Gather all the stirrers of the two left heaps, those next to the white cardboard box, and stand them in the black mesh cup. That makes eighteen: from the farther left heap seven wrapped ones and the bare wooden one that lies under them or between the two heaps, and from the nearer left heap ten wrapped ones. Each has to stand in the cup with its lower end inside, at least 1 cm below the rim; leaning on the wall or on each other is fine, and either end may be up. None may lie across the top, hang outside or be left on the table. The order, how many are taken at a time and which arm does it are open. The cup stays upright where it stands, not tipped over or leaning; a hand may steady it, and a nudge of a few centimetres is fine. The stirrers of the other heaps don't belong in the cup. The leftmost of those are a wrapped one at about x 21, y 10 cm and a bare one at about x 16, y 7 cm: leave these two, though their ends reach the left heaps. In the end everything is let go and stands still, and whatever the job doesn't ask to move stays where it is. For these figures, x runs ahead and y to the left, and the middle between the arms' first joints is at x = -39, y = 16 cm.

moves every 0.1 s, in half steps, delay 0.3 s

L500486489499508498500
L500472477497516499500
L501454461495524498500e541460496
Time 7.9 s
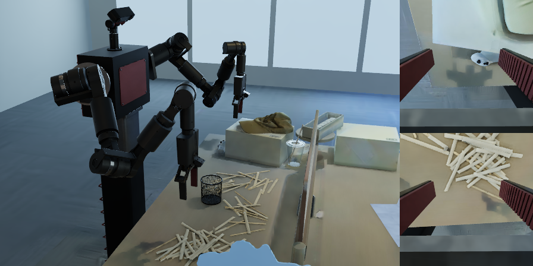C520 R493677585501600502465503406087e441646575 L548679804497600501470500404087e522650841

L500440451494532496500e552446497
L502434453494536496500
L505434449494534496500
L504448456494526496500e539448490
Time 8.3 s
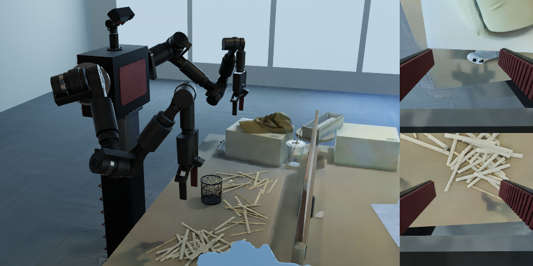C520 R493677585501600502465503406087e441646575 L548670797498600499454498411087e528644838

L501460466495520498500e532448514
L502478487499510498500
L503494497
hold
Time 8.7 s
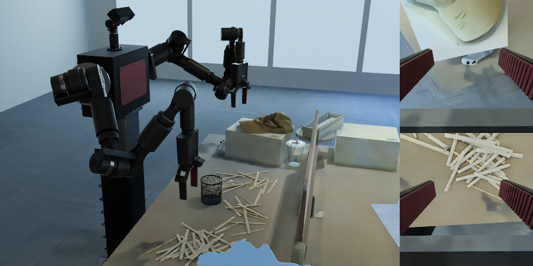C520 R493677585501600502465503406087e441646575 L548659788500600495436496423087e536635835

hold
L498500484499504503500e504498492
L495500444496518506500e510490475
L490500393492534507500e519478451
L485500350490546508500e526464429
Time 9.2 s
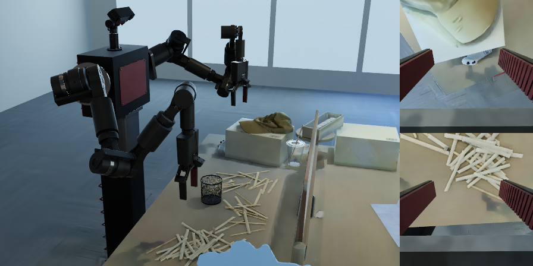C520 R493677585501600502465503406087e441646575 L549658787500600495434497425087e538631833

L479500321489556506500e528448412
L478500306489558504500e527436402
L482500305489554500500e521426397
L493498312489550493500e513418398
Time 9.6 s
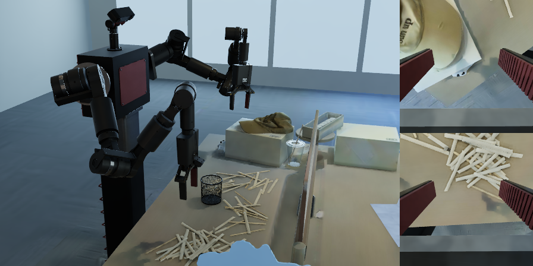C520 R493677585501600502465503406087e441646575 L546659758493599490413489452087e542624822

L505494327489544487500e505416405
L518492347490536484500e498420416
L528488374490528484500e493430432
L529486407490518484500e492446452
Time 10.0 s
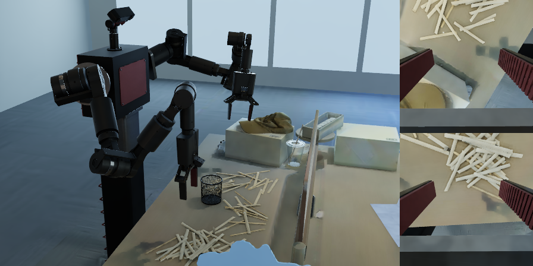C520 R493677585501600502465503406087e441646575 L544659719491598485401490490087e545610803

L519488447494510489500e494468472
L508494480e497486486
L501498496
hold
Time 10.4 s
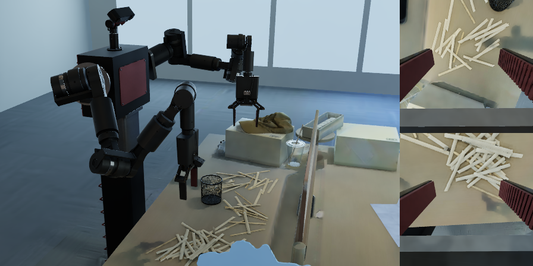C520 R493677585501600502465503406087e441646575 L550657699499598480400500507087e544599792

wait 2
L499502498e499500498
L498508501502506499500e499504496
L497516503503514497500e497510497
L496526506502518495500e497516499
L494534508502524495500e498520501
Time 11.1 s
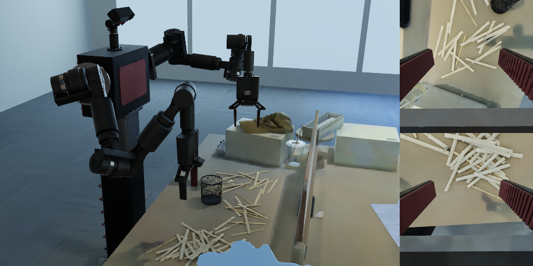C520 R493677585501600502465503406087e441646575 L550658698499598480400501509087e544598791

L493540509504530494500e495524498
L493546509506532494500e494528494
L489550510506538494500e492530494
L488554513507542495500e491534499
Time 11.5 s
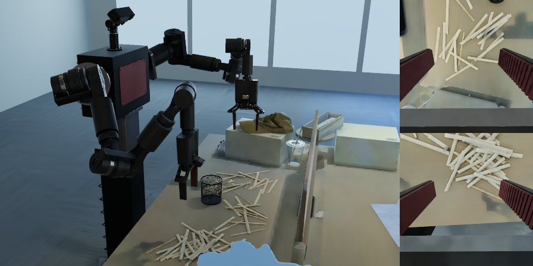C520 R493677585501600502465503406087e441646575 L549664700500598482404505528087e543602790

L486558515507544495500e491536499
L482560515506546494500e490538501
L481562517506548494500e488540502
L479562518507550495500e487542500
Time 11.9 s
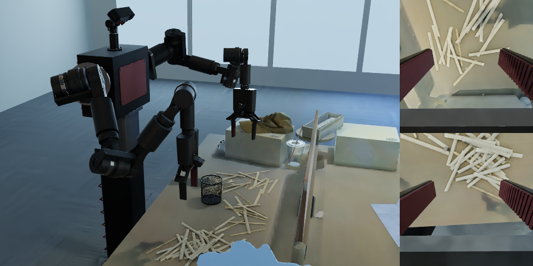C520 R493677585501600502465503406087e441646575 L547675702500599487419507558087e542608790

L479562518507550495500e485542501
L476560517505550496500e484542503
L474560518506550498500e484540503
L475558519506548498500e484538503
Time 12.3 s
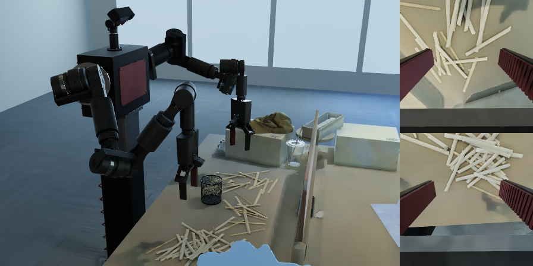C520 R493677585501600502465503406087e441646575 L543687705500600492447507585087e539616790

L475554519506546498500e482538504
L472550518506546500500e482536504
L474546516504544501500e482534504
L476542515502540499500e486532507
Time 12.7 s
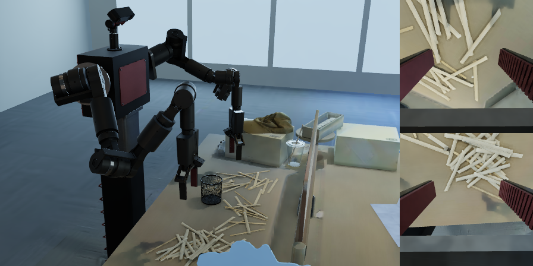C520 R493677585501600502465503406087e441646575 L539699709500600496483504599087e536624791

L477538514503534501500e486528507
L479534514503530501500e486524503
L482528510502526499500e488520502
L486522507502522499500e490516501
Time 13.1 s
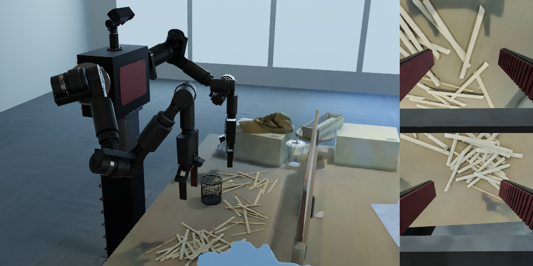C520 R493677585501600502465503406087e441646575 L533707712500600499516501599087e533631792

L489514506503516501500e494510500
L493508505501508502500e496506499
L496504501e498504501
hold
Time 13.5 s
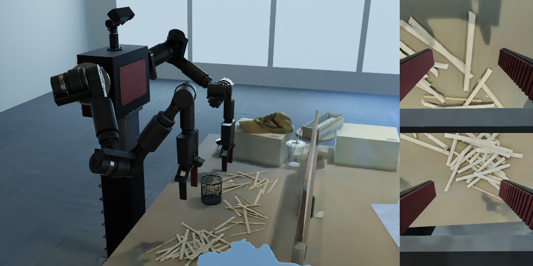C520 R493677585501600502465503406087e441646575 L531712714499600500532500595087e531634792

hold
hold
hold
L501500502500498500460
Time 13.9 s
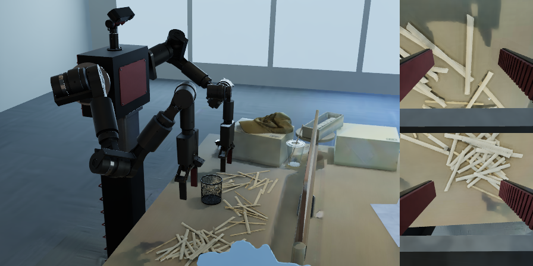C520 R493677585501600502465503406087e441646575 L530713714499600500533500594087e530635792

L501502502500498500460
L501502502500498500460
L503500503500496500465
L501500504500496500485
L501502504
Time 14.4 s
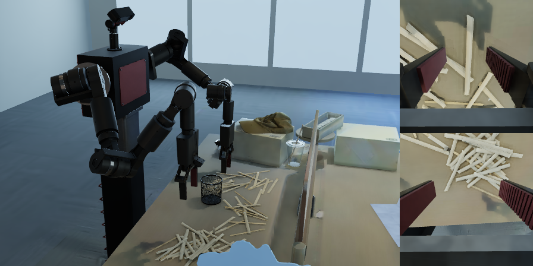C520 R493677585501600502465503406087e441646575 L530713715499600500532500595039e530635793

L501502504
L501500504500498500500
L501502502
L500504500
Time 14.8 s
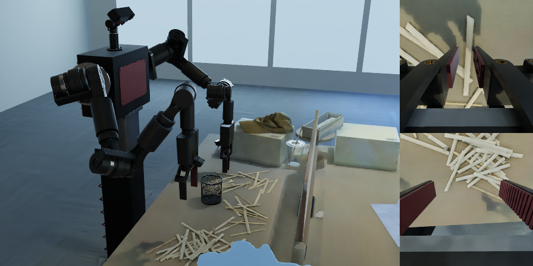C520 R493677585501600502465503406087e441646575 L530713715499600500531500595022e530635793

L500506500
L501506502
L501506502
L500504500
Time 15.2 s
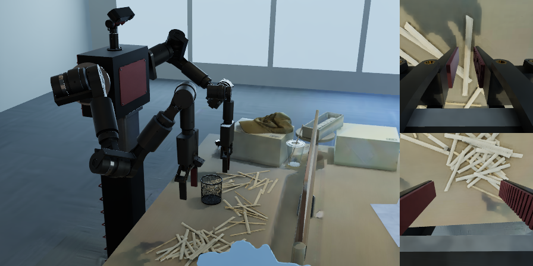C520 R493677585501600502465503406087e441646575 L530713715499600500531500595022e530635793

L500504500
L500506500
L500506500
L501506502
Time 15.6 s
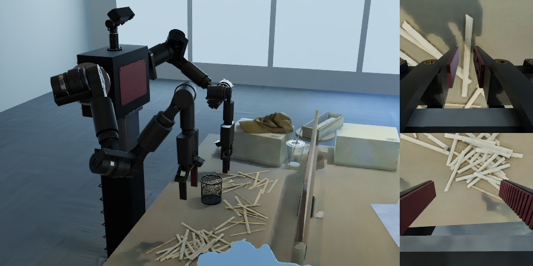C520 R493677585501600502465503406087e441646575 L530714715499600500530500595022e530636794

L501506502
L500504500
L500504500
L500506500
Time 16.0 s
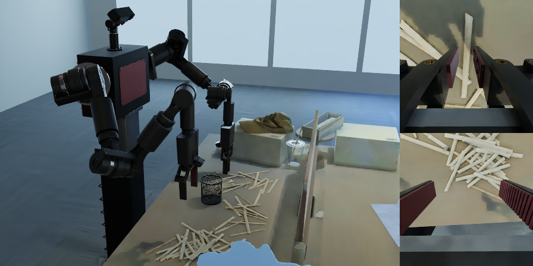C520 R493677585501600502465503406087e441646575 L531715715499600500530500595022e530636794

L500506500
L500506500
L501506502
L501506502
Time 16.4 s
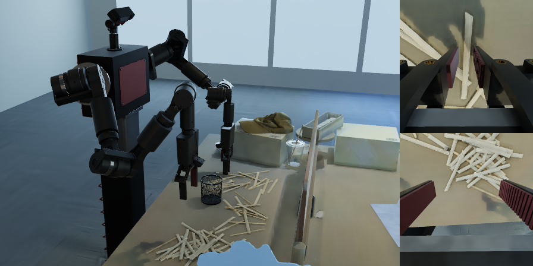C520 R493677585501600502465503406087e441646575 L531716715499600500530500595022e530636794

L500504500
L500504500
L500506500
L498506501
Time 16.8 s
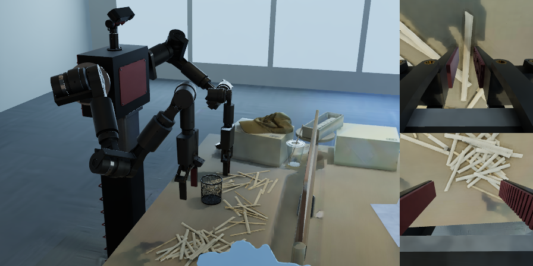C520 R493677585501600502465503406087e441646575 L531717715499600500530500595022e530637794

L498504501
L500504500
L500504500
L500500500
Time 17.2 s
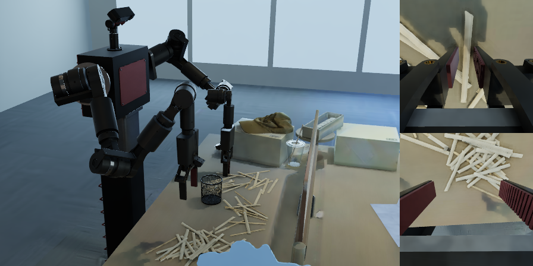C520 R493677585501600502465503406087e441646575 L531718715499600500530500595022e529637794

hold
L501500502
L499498503
hold
L500502500500500500495
L502502499502498499495
L500502500502498499495
L500500500500500500495
L501500502500500500495
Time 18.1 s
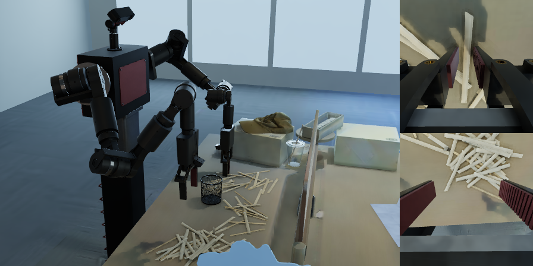C520 R493677585501600502465503406087e441646575 L530718715499600500530500595020e529637794

L501502502500500500495
L500504500500500500495
L500502500500500500495
L501500502500500500495
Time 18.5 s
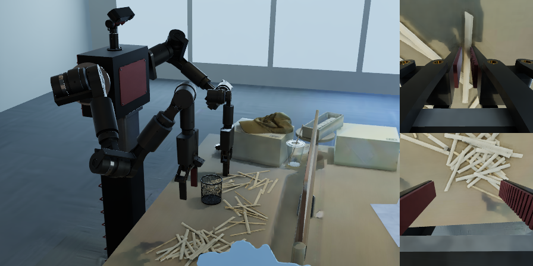C520 R493677585501600502465503406087e441646575 L530718715499600500530500595012e529637794

L501502502500500500495
hold
hold
L499482496500498500508
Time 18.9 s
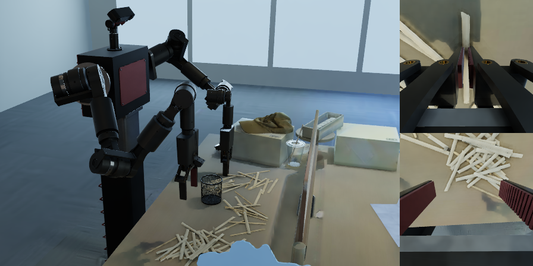C520 R493677585501600502465503406087e441646575 L530718714499600499531501595006e529637794

L497464492
L489464476498486507500
L487464458492472513500
L482464449491470516500
L481464445493470517500
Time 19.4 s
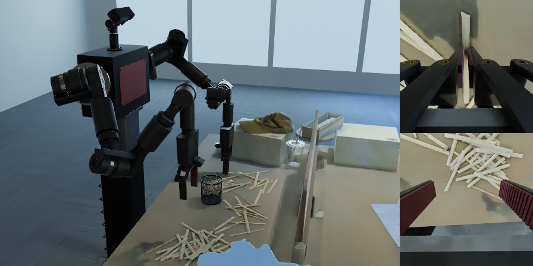C520 R493677585501600502465503406087e441646575 L530714714497600500525500597006e529636792

L480464443493470517500
L482464443491470516500
L482464443491470516500
L480466443491468516500
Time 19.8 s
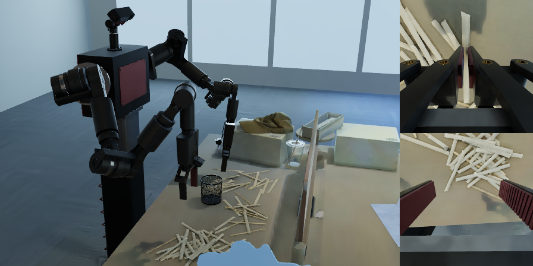C520 R493677585501600502465503406087e441646575 L526707703486599493500507600006e529634787

L480464443493468515500
L481464445493470515500
L482464443491470516500
L483464445491470516500
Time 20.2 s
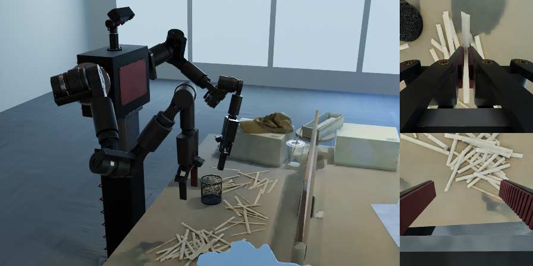C520 R493677585501600502465503406087e441646575 L522700692478596483475511596006e528632783

L481464445491470516500
L481466445493470515500
L481466445493470515500
L481464445490470514500
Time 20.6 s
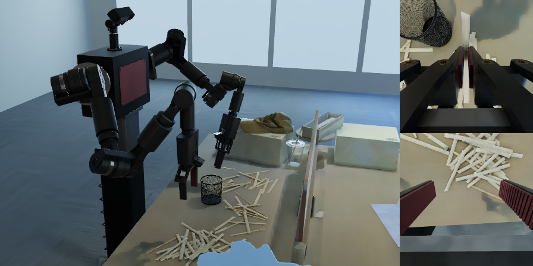C520 R493677585501600502465503406087e441646575 L518693680472591471451512586006e527632781

L483464445490470514500
L483464445491472516500
L481464445493470515500e499500498
L481464445493470515500e500500500
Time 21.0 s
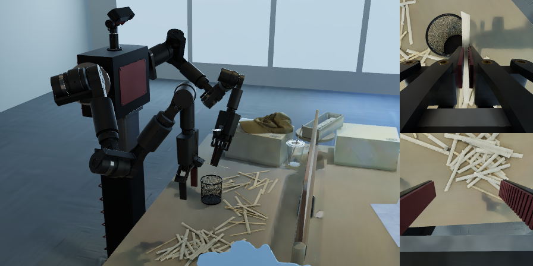C520 R493677585501600502465503406087e441646575 L514686670470587460433510573006e525633779

L483466447490472514500
L483466447490470514500
L478462442486478514500
L476460438481486513500
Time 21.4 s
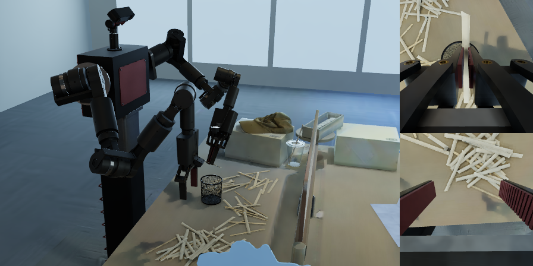C520 R493677585501600502465503406087e441646575 L511679658471581449416504555006e524634778

L481466447481494513500e501502504
L485472458482500509500e506498506
L497486480491498503500
L501496496
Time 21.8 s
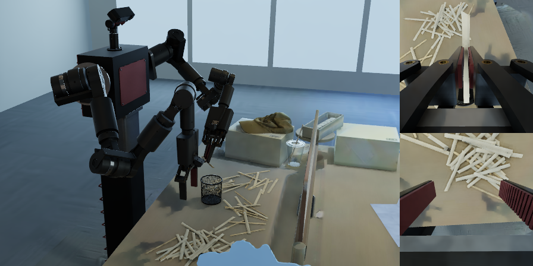C520 R493677585501600502465503406087e441646575 L505670644470569434409500542006e521637778

hold
hold
hold
L503510503496500501500
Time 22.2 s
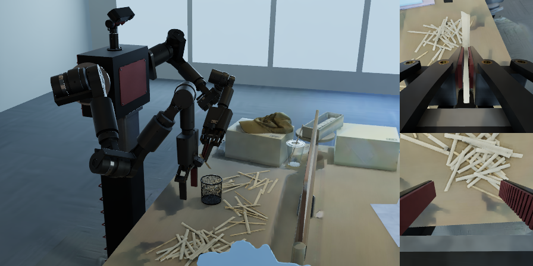C520 R493677585501600502465503406087e441646575 L504668642469566431409500541006e521637779

L505522507493500505500
L503520508495500504500
L503522508495500504500
L505524507492500503500e505516532
L505522509493500505500e507512532
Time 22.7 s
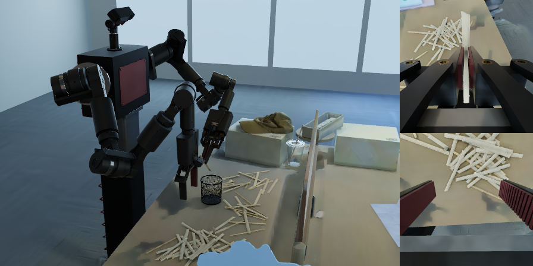C520 R493677585501600502465503406087e441646575 L505672643468564430409500541006e521640782

L508526510495500504500
L505526509493498505500
L503522508492498503500
L505524509493500505500
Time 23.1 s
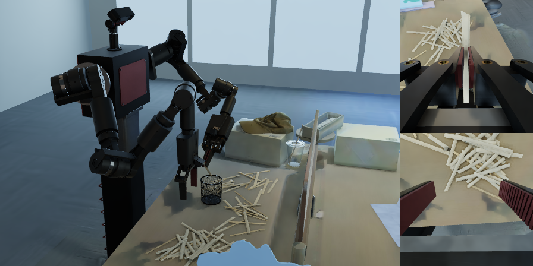C520 R493677585501600502465503406087e441646575 L505676644466559427409500542006e520644787

L505526509493500505500
L505522507493498505500
L503524508e500506519
L503526508e505500515
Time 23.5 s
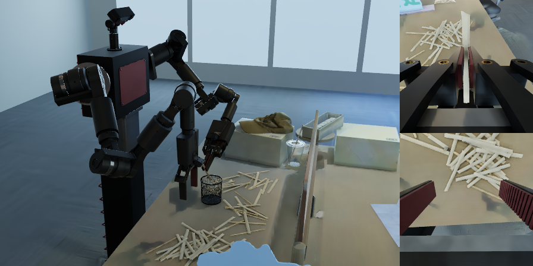C520 R493677585501600502465503406087e441646575 L506681646465554423409501542006e518648791

L505524507
L504524505
L504526505
L502524506
